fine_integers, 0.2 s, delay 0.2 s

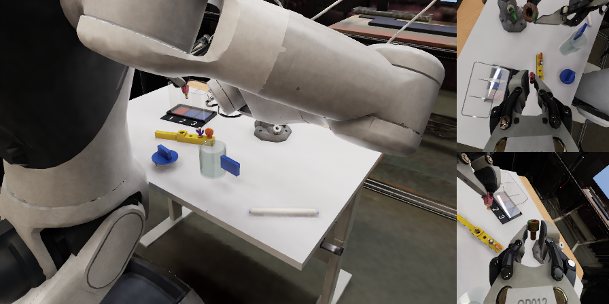R 431 1 166, 67 67 -31, 72 -50 49, 21. L 389 109 150, 19 -68 -71, -90 -40 14, 7. Camera -253 -539 490, 67 52 -53, 61 -79 0
43062,61,16577,-19177,-14901,-17517,2139,38922,10876,15019,21407,-13003,7557,745

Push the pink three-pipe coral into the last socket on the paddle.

41186,-1737,15977,-18899,-17101,-15411,0,35526,9478,9257,22332,-14132,6798,0
